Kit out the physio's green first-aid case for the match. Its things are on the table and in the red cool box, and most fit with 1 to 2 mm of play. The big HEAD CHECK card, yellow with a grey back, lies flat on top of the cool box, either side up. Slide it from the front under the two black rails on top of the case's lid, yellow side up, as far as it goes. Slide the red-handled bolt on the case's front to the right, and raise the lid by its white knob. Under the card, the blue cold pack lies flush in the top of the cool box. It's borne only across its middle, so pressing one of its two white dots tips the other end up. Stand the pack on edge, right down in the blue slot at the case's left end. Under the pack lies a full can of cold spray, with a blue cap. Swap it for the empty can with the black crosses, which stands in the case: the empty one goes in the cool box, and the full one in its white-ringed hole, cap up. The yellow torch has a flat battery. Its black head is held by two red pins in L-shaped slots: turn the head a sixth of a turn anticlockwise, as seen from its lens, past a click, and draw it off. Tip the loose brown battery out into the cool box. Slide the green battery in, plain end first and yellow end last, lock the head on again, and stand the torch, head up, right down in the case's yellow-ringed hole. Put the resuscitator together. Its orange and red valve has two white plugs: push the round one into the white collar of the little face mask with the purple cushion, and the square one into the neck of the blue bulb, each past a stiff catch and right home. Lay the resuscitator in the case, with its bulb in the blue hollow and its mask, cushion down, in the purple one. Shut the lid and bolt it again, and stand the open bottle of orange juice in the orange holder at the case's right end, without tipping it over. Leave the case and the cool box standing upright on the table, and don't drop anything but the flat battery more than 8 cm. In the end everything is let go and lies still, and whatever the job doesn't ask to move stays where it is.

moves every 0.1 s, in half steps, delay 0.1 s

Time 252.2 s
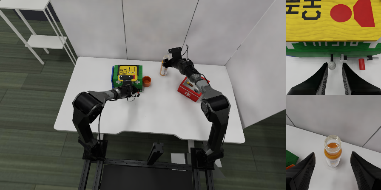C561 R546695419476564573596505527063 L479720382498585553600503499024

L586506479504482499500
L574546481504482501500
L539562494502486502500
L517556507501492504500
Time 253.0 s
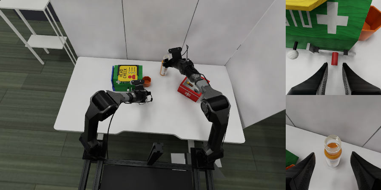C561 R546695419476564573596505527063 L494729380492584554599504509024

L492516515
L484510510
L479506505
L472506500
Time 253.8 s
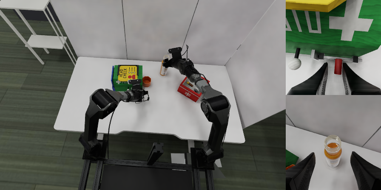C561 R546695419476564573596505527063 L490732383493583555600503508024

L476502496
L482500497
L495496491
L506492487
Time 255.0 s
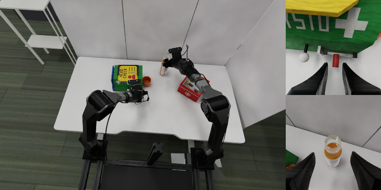C561 R546695419476564573596505527063 L489728381493583555599502510024

L495498495
L495500495
L497502495
hold
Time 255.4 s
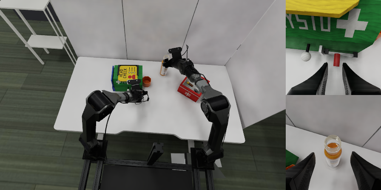C561 R546695419476564573596505527063 L489727380492583555599503510024

hold
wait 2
R499502506
R499508510
R495514519
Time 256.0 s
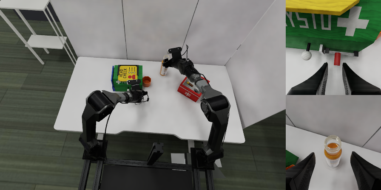C561 R545695419476564573596505527063 L489727380492583555599504510024

R492518523
R492520527
R492520527
R492518525
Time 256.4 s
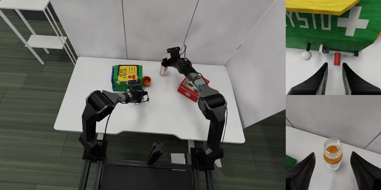C561 R544699423476564573596505527063 L489727380492583555599504510024

R492516523
R495514519
R495514518
R496514514
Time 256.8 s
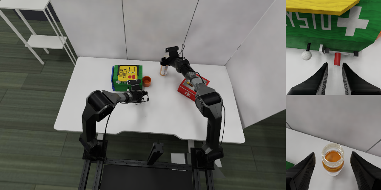C561 R543701427476563574596505527063 L489727380492583555599504510024

R496514512
R499510506
R500508500
R501504496
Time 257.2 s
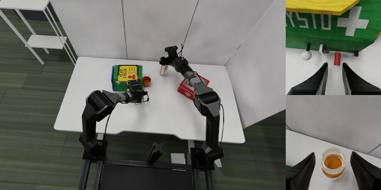C561 R542703430476563574596505527063 L489727380492583555599504510024

R503502496
R503504496
R503502496
hold
hold
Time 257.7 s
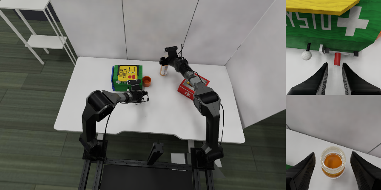C561 R542703429476564573596505527063 L489727380492583555599504510024

hold
hold
hold
R500498500500502500460
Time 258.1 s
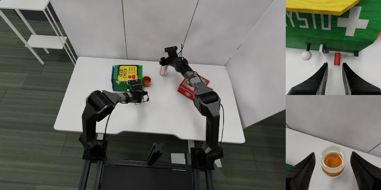C561 R542704429476564573596504527063 L489727380492583555599504510024

R500498500500502500460
R500500500500502500460
R500500500500500500467
R500500500500500498467
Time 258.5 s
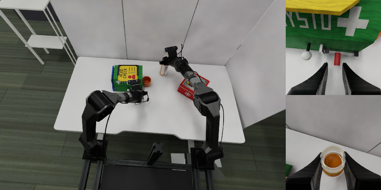C561 R542703429477564573596505527034 L489727380492583555599504510024

R498500500500500498467
L524488491498506490500
R500500500 L549478483495512481500
R502486500 L590464467493522467500
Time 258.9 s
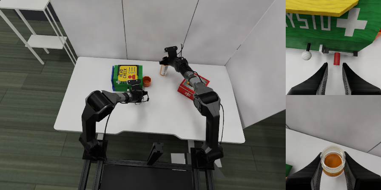C561 R542703429477564573596504526033 L489726379493584554600502509024

R500474500 L622456456491530454500
R500448500 L641442452492534446500
R500422502 L645430453494536445500
R492396499508498503490 L644418459500534443500
